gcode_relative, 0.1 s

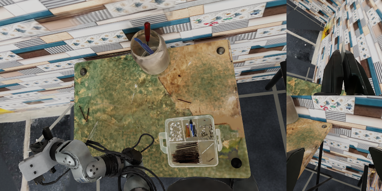R 243 -274 192, 87 40 -28, 40 -92 -6, 82. L 182 464 287, 13 95 -28, 79 7 61, 2. Camera 147 -5 870, 25 24 -94, -2 -97 -25

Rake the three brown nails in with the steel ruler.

T2 G91 G1 X-0.8 Y-0.3 Z1.4 A0.4 B-0.2 C0.3 S0.0
